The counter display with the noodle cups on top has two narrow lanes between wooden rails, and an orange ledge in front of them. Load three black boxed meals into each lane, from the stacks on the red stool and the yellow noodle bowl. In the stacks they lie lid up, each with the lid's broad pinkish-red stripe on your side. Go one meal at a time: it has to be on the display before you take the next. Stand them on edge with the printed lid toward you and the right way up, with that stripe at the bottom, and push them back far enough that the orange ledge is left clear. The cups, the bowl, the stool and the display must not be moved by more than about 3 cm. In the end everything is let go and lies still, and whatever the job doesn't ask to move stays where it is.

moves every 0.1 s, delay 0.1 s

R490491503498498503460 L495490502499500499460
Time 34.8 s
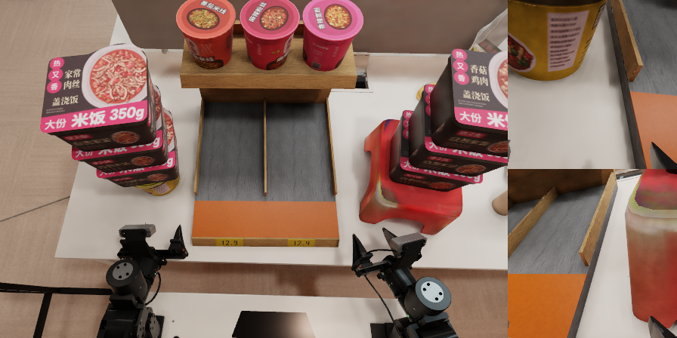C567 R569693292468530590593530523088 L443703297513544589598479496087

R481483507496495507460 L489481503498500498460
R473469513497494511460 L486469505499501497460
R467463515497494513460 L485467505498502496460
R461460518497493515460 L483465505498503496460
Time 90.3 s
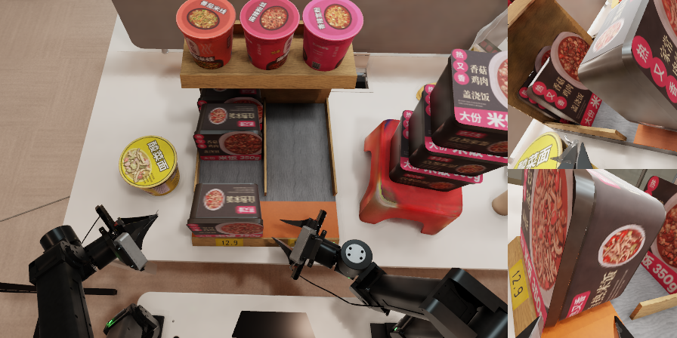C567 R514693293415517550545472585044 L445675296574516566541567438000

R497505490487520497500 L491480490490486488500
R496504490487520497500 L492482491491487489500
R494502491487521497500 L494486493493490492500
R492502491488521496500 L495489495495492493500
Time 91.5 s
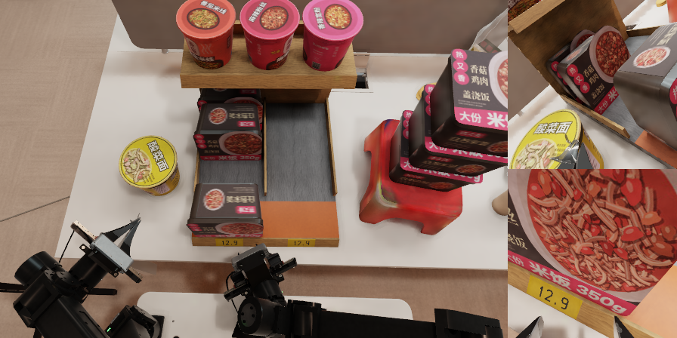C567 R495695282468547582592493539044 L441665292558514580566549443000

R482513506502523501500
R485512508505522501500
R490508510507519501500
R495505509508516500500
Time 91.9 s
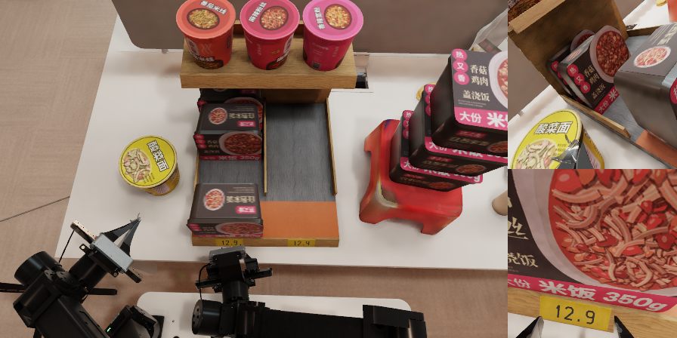C567 R486700284490546588599496513044 L441665292558514580566549443000

R499501511508511500500
R502498513507507499500
R503495519505505499500
R505494523505503499500
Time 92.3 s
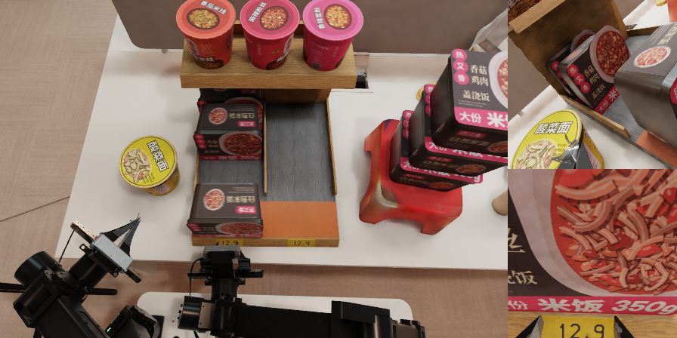C567 R484702288500541591600498501044 L441665292558514580566549443000

R504495526504502498500
R502494526503501498500
R502493532503501498500
R503495537503501498500
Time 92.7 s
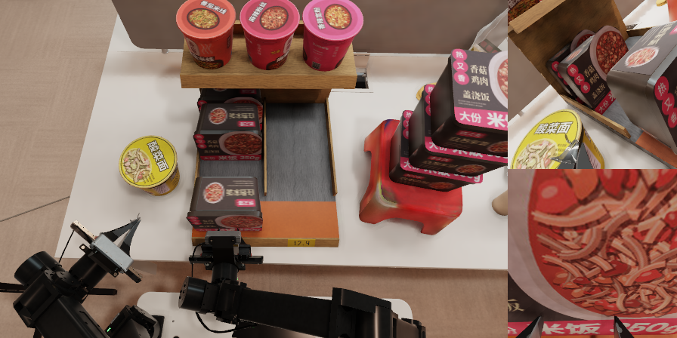C567 R485702297502540592600498499044 L441665292558514580566549443000

R503495539
R502495537
R502496531
R501498520
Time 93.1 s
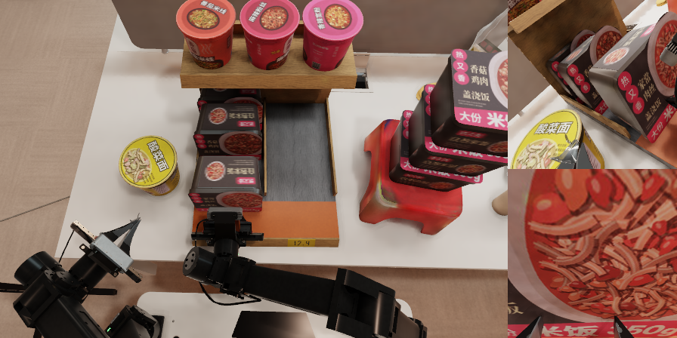C567 R485701310502539592600499498044 L441665292558514580566549443000

R501499517
R501499516
R501499517
R501499514
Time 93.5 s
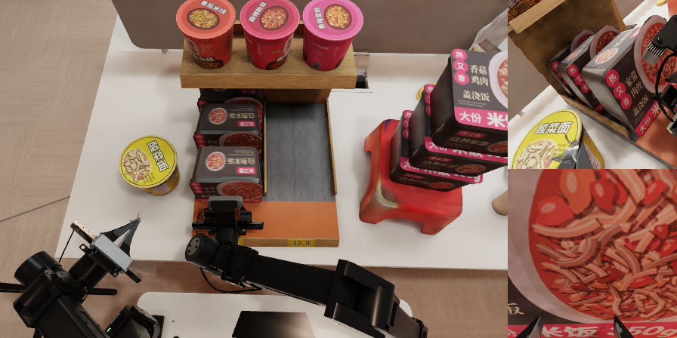C567 R485701316502538592600498499044 L441665292558514580566549443000

R502499512
R502499511
R502499511
R502499511
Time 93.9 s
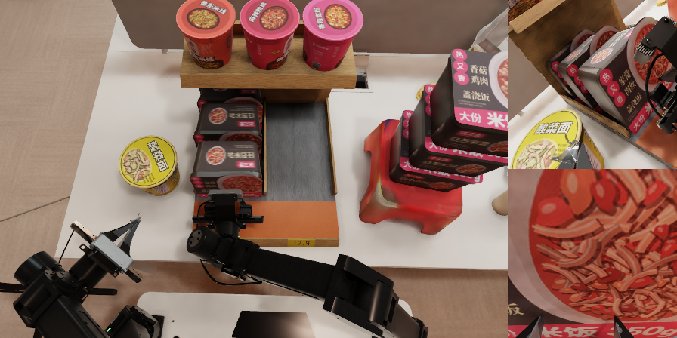C567 R485701319502539592600498499044 L441665292558514580566549443000

R502499510
R502499507
R502499505
R501499503
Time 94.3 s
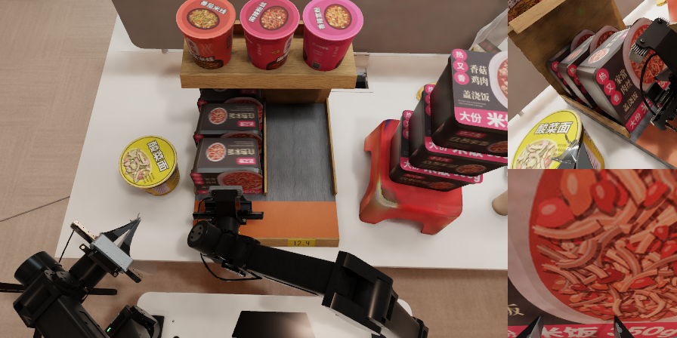C567 R485701321502539592600498499044 L441665292558514580566549443000

R501499503
R502499503
R502499503
R502499502
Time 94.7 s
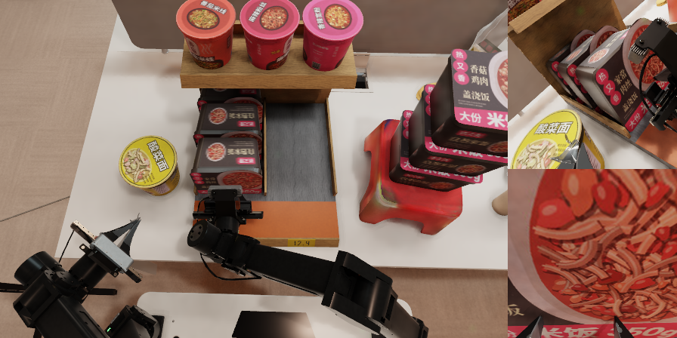C567 R485701322502539592600498499044 L441665292558514580566549443000

R502499502
R502499501
R502499501
R502499501
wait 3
R506494495498499502460 L507496503496504499500
